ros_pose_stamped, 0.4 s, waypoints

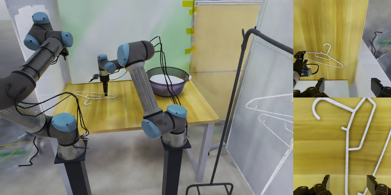R 583 112 50, 0 0 -100, 100 -1 0, 70. L 377 371 427, 48 2 -88, -2 100 1, 88. Camera -915 14 871, 85 -14 -51, -16 -99 0
right_pose: {position: {x: 0.5830, y: 0.1118, z: 0.0496}, orientation: {x: 0.711, y: 0.703, z: 0.000, w: 0.001}}
right_gripper: {position: 0.0701}
left_pose: {position: {x: 0.3775, y: 0.3712, z: 0.4271}, orientation: {x: -0.009, y: 0.969, z: 0.007, w: 0.248}}
left_gripper: {position: 0.0875}

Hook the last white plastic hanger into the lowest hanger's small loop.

right_pose: {position: {x: 0.5825, y: 0.1146, z: 0.0132}, orientation: {x: 0.713, y: 0.702, z: -0.001, w: -0.002}}
left_gripper: {position: 0.0876}
